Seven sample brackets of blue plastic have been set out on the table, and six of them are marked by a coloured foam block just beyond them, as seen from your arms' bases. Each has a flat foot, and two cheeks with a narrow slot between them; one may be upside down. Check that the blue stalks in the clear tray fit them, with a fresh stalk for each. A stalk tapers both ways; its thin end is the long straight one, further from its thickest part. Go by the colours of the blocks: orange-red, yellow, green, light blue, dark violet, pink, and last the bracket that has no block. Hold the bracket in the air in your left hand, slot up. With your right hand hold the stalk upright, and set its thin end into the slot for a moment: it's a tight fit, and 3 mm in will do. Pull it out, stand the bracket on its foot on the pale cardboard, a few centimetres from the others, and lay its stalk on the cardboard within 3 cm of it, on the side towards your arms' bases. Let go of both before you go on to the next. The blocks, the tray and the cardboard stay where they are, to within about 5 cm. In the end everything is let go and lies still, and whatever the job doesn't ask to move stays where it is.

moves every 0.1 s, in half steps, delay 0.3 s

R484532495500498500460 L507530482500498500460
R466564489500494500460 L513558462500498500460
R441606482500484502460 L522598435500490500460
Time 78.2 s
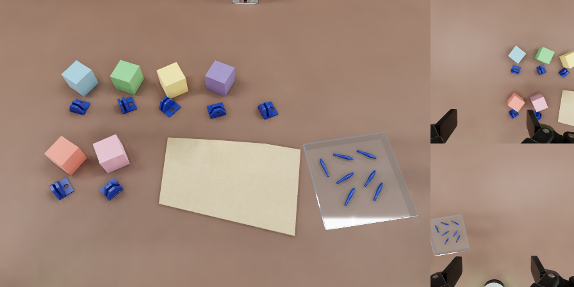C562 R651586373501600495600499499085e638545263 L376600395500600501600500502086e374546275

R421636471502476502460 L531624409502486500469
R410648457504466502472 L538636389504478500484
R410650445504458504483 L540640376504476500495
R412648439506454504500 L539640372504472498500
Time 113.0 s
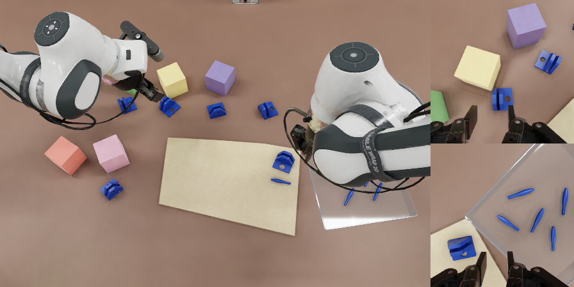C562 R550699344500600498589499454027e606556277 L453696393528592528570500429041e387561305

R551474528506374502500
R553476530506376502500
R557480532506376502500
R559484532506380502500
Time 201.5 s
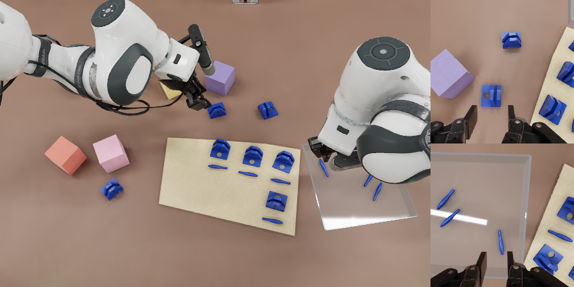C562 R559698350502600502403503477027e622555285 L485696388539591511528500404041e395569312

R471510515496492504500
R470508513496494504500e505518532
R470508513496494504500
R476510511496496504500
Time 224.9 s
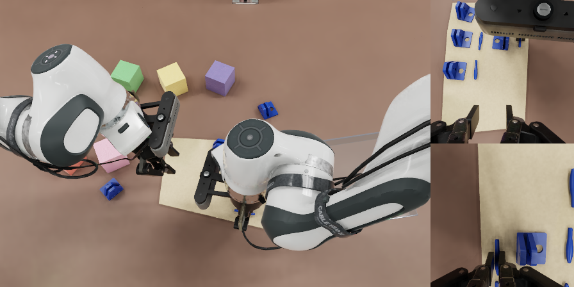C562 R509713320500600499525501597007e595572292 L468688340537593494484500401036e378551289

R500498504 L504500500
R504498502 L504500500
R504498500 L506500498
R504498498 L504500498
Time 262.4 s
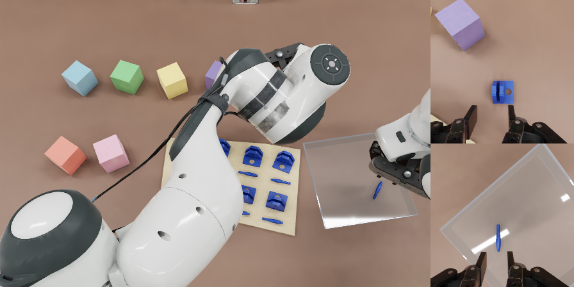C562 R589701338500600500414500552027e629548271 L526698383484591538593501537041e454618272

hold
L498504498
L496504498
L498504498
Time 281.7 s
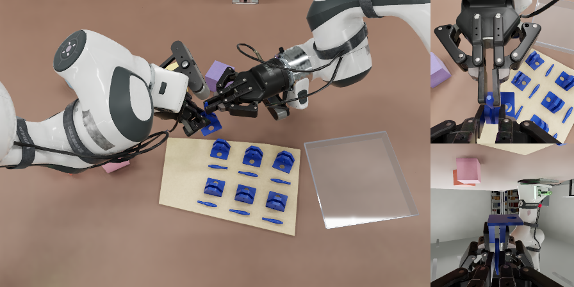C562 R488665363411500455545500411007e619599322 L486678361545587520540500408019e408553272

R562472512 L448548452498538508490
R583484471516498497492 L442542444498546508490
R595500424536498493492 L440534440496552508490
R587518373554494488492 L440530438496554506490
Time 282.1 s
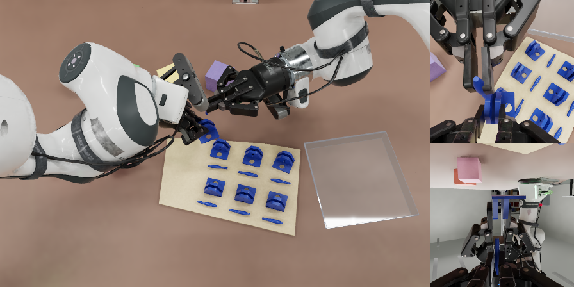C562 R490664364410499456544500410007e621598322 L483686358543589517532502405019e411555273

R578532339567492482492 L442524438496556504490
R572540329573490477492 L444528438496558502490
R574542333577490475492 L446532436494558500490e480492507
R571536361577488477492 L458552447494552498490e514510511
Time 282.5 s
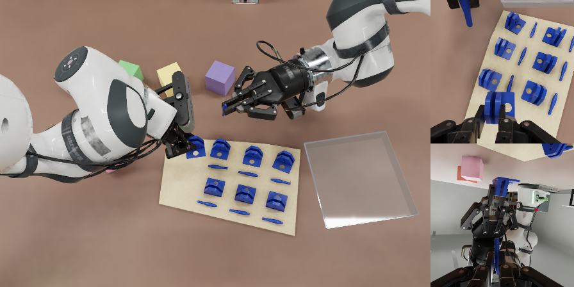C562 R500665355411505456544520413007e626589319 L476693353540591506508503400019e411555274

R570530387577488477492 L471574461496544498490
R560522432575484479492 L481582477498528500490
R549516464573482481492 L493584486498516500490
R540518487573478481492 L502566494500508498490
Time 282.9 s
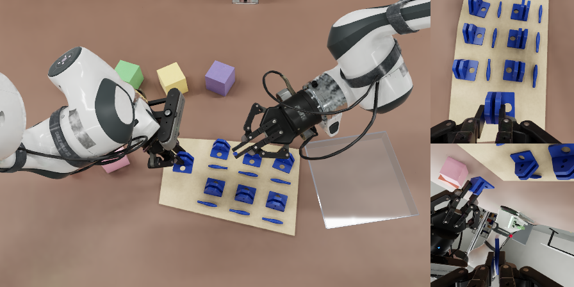C562 R505672333415528455553548430007e627572308 L470699346539592493482500402019e412556276

R532522495571472481492 L508546496500506496490
R528528497571468479492 L508528496500504494490
R526530497569466479492 L506514494500502492490
R526534499567462480492 L506506494498502490490
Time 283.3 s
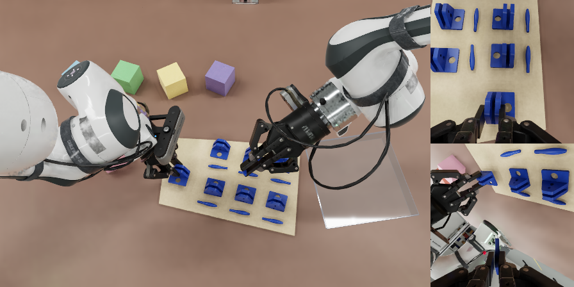C562 R508675329422549460563565458007e624563298 L467710345536593491476499403019e419561277

R528536499565460478492 L504502494498502490490
R530534503563458478492 L504502494498502492490
R532532505561456478492 L506502494500502492490
R532528507559454476492 L506502492500502492490
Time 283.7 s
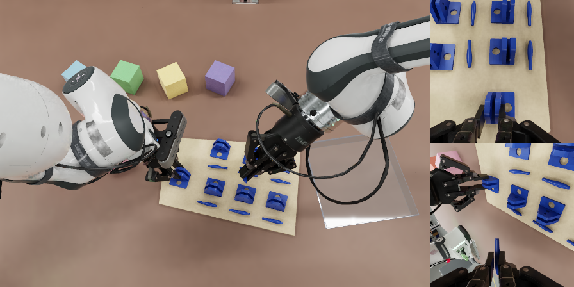C562 R508681328434566464573569494007e620561295 L467712345536593490476499403019e422563278

R534524509557452476492 L506502492500502492490
R532518511555450474492 L506502492500502494490
R530512513553450474492 L504500494
R529506515549448474492 L502500492498502496517
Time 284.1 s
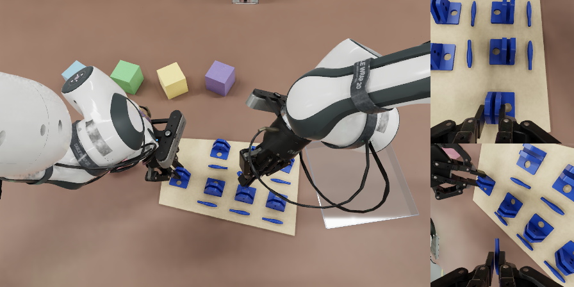C562 R508688328449581471575558532007e614561293 L468712345537592490476500403019e422563278

R525500517547450472492 L502500492498502498517
R523496519543450470492 L494468494500500498517e478480487
R521492519539450469492 L488436496500500498510
R495488516535448467492 L454410506
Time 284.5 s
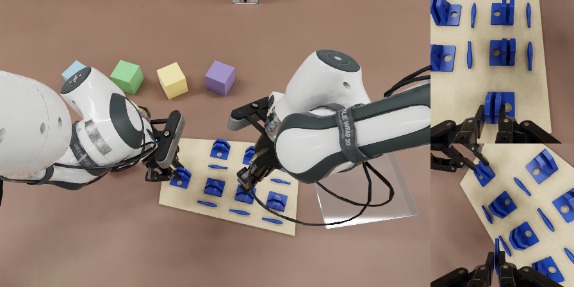C562 R510694327467592480564538567007e609562290 L468712345538592490475500403025e421562279

R465486517533448467492 L424390505498496500500
R419490517527452467492 L392396500496492498500
R383500518523458469492 L372410495494488498500
R357512521515474477492 L364428489494488496500
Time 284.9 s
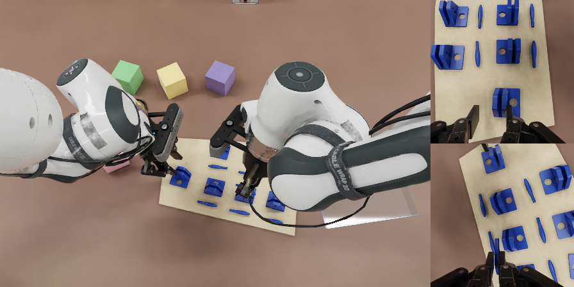C562 R509695327486599491542515589007e602564287 L464705350536593492475502403036e416559278

R345524528509490486492 L366442489494488498500
R343532534506502492492 L385452486496490498500
R347536538506506494492 L405460485496492498500
R380558544506508496492 L445474480498496496500
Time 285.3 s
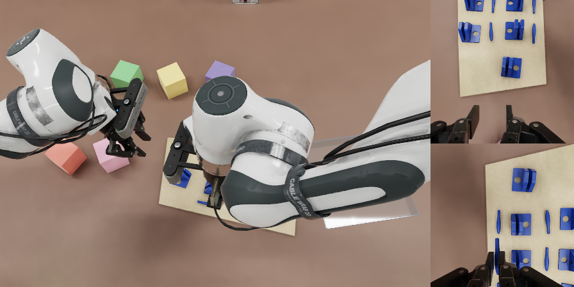C562 R491694324498600497523503597007e590573287 L444694355535593494480501402036e399551278

R410578547506508496492 L475484475498498494500
R448580544506508496492 L495496472
R473570539508508496492 L499502474
R489542532508506496492 L499504476
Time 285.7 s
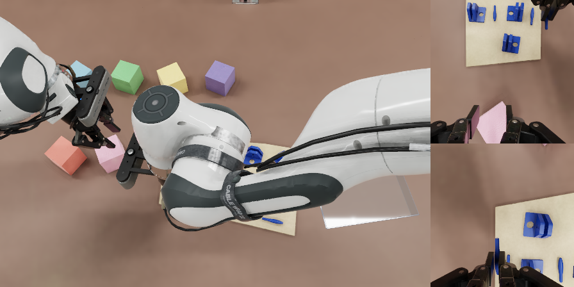C562 R472703326499600496522504597007e577590289 L432689357537593494483500401036e386547278

R495516524508506498492 L499504478
R495496518510504498492 L501502480
R501498516510504498492 L505498484
R501498516510504498492 L506496490
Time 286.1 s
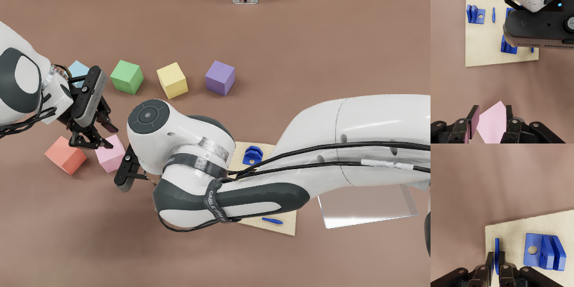C562 R469714329499600495524505597007e573602291 L431689355536593494483500401036e383547277

R501500516510504498492 L504496496
R501500516510504498492
R501500516510504498492
R501500516510504498492 L498502502
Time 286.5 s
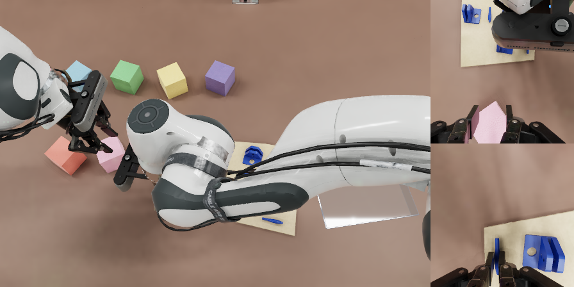C562 R469715329499600495524505597007e572602291 L432689353537593493483500401036e381547277

R501500516510504498492 L496504502
R503500514508504498492 L496504502
R503500514508504498492 L496504502
R503500514506504498492 L496504502
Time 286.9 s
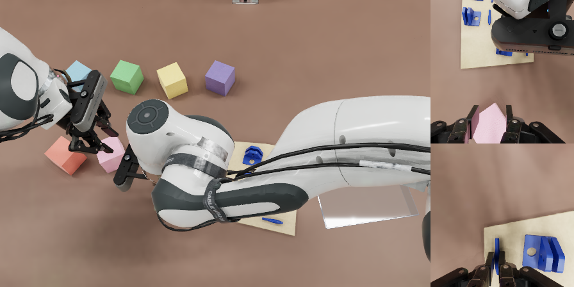C562 R469715329500600496524504597007e572602291 L432688353538592493483500401036e380547277

R503500514506504498492 L498504502
R503500514506504498492 L498504502
R503500514506504498492 L498504502
R503500514506504498492 L498504502
R503500514506504498492 L498504502
R503500514506504498492 L498504502
R503500514506504498492
R503500514506504498492
R503500514506504498492
R503500514506504498492
R503500514506504498492 L502498504
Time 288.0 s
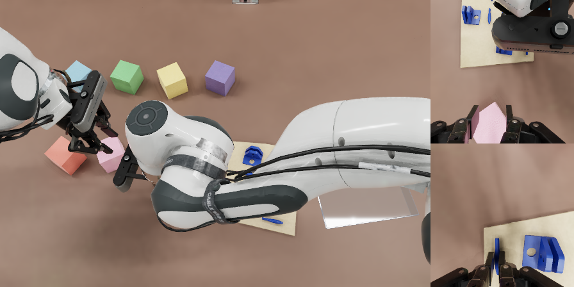C562 R469715329500600496524504597007e572602290 L432689353537593493483500401036e380547277

R503500514506504498492 L502496504
R503500514506504498492 L504496504
R503500514506504498492 L504496504
R503500514506504498492 L504496504
R503500514506504498492 L502496504
R503500514506504498492
R503500514506504498492
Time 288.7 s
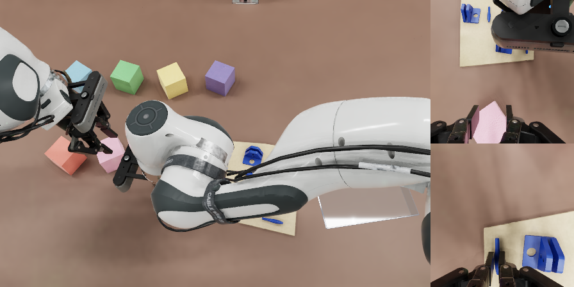C562 R469715329500600496524504597007e572602290 L432689353537593493483500401036e381547277

R503500514506504498492
R503500514506504498492
R503500514506504498514
R503500514506504498512
R503500514506504498512
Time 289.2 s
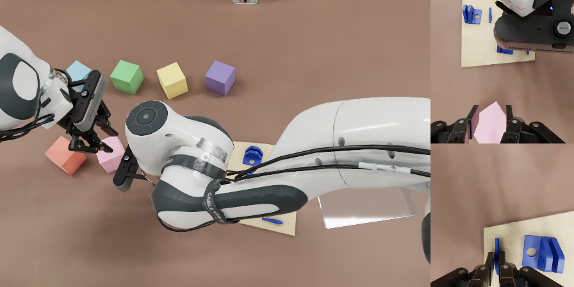C562 R469715329500600496524504597007e572602290 L432689354537593494483500401036e381547277

R503500514506504498500
R503500514506504498500
R503500514506504498500
R502500512506502498500
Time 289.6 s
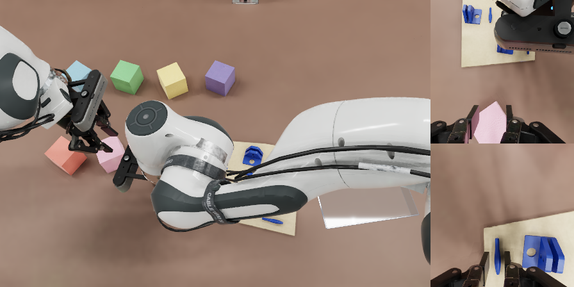C562 R469715329500600496524504597019e572603290 L432689354537593494483500401036e381547277

R502500510
R502500506
R502500504
R502498504
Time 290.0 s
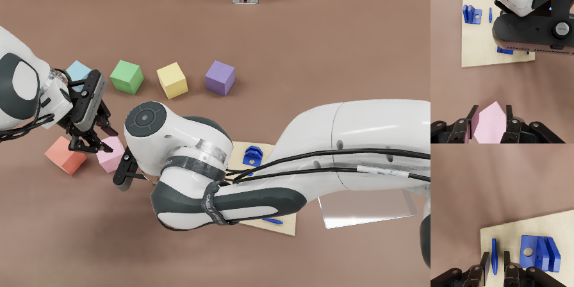C562 R469715331500600498525501597019e572603290 L432689354537593494483500401036e381547277

R502492502
R500484502
R500472498
R498460494
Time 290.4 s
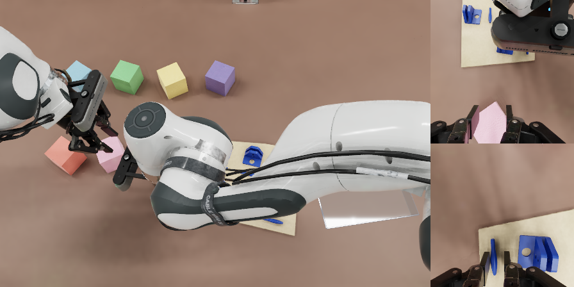C562 R469715331501600499525501597019e571603290 L432689354537593494483500401036e381547277

R497438484
R497418478
R499396470
R503382464
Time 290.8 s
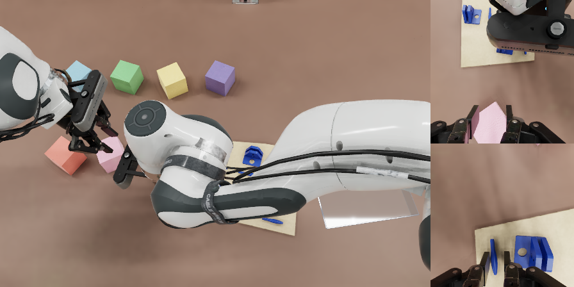C562 R469714333500600500526500597019e572602289 L432689353537593493483500401036e381547277

R521368463
R539360465494500498500
R593380465494500498500
R641404463492500498500
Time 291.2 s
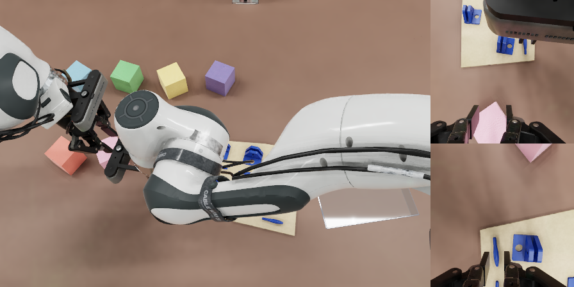C562 R467702332500600502526498597019e573596288 L432689354537593494483500401036e381547277

R679430459490500498500
R700446455490500498500
R690456451490498500500
R674462448490496500500
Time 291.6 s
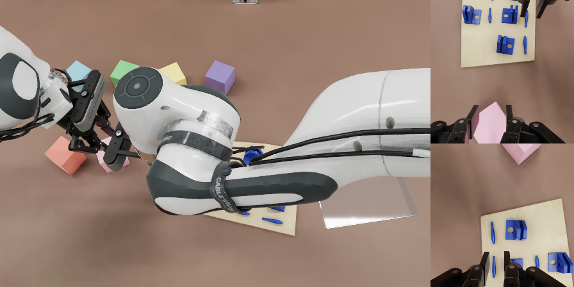C562 R477688333500600504527497596019e581582286 L432689354537593494483500401036e381547277

R636466447492494500500
R606468450494494500500
R566474454494494502500
R541476459494494504500
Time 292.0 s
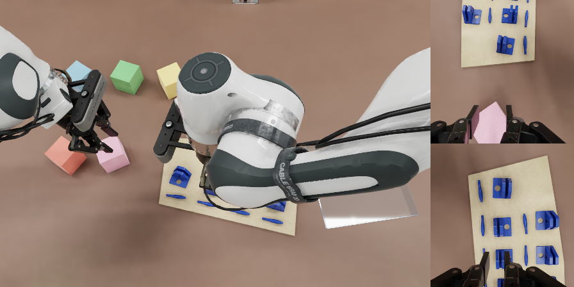C562 R500685333501600502529498596019e594567284 L432689354537593494483500401036e381547277

R525480463494494504500
R517480467492494504500
R515480469492494504500
R515480469492494504500
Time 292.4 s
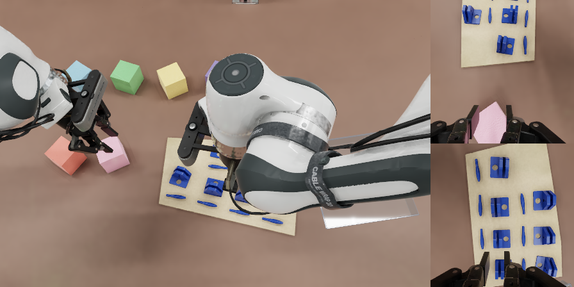C562 R507684331502600502528497596019e599562281 L432689354537593494483500401036e381547277

R515480475496494502500
R513484484
R508490490
R502498496
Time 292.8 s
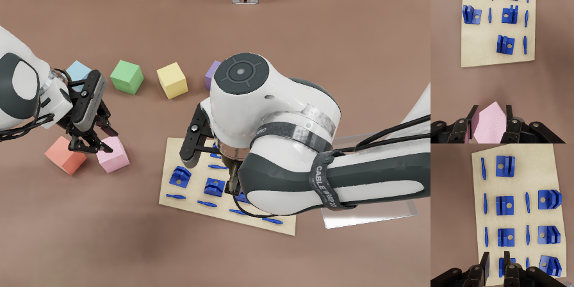C562 R507683328500600499526501596019e600560280 L432689354537593494483500401036e381547277

hold
R496506502
R494506504
R494506504
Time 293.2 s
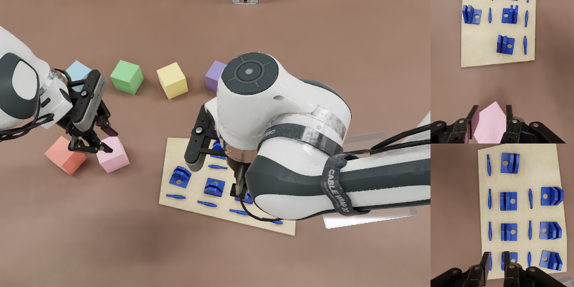C562 R509681327500600500525500597019e602558278 L432689354537593494483500401036e381547277

R494506504
R494506504
R494506504
R494506504
R494504504
R494504504
R494502504
R496500504
R496500502
hold
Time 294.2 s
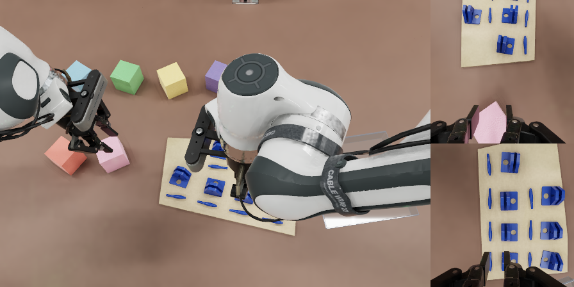C562 R509682327500600499525501597019e602559279 L432689354537593494483500401036e381547277

hold
hold
hold
hold
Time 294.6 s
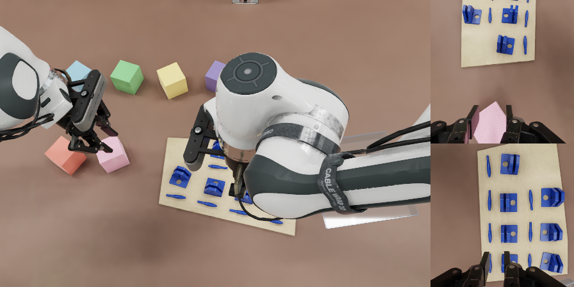C562 R508682327500600499525501597019e602559279 L432689354537593494483500401036e381547277

hold
hold
hold
hold
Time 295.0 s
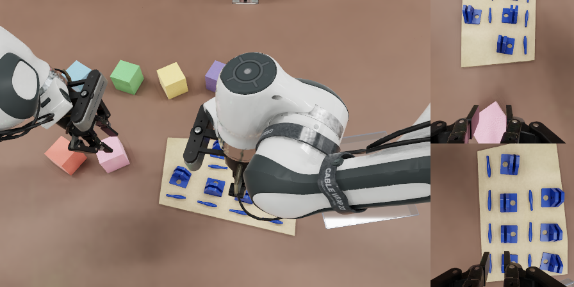C562 R508682327500600499525501597019e602559279 L432689354537593494483500401036e381547277

hold
hold
hold
hold
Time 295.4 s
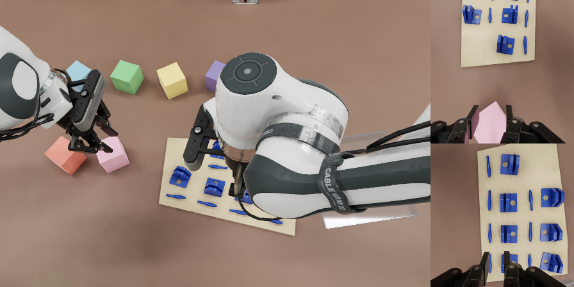C562 R508682327500600499525501597019e602559279 L432689354537593494483500401036e381547277

hold
hold
hold
hold
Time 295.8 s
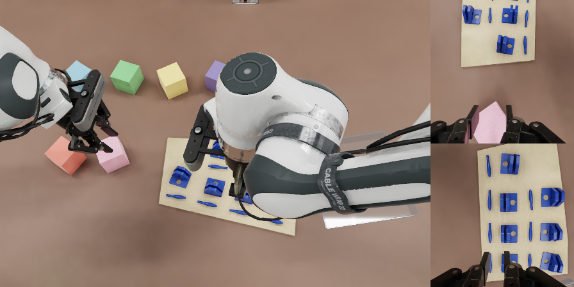C562 R508682327500600499525501597019e602559279 L432689354537593494483500401036e381547277

done
